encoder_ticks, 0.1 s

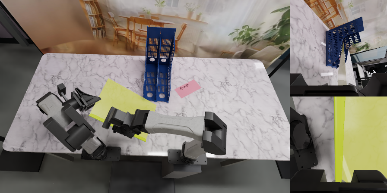R joints 76 85 64 -43 5 1, 88 80 112, 19 41 -89, 95 -30 7, 12. L joints 51 82 51 -76 77 40, 218 240 181, 71 -67 -22, -10 -41 91, 46. Camera -150 -1 894, 49 1 -87, 4 -100 1
2913,3017,2776,1562,2106,2065,12,2627,2987,2627,1186,2918,2498,46

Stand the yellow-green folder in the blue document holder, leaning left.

2911,3058,2809,1541,2108,2063,0,2627,2987,2627,1186,2918,2498,46
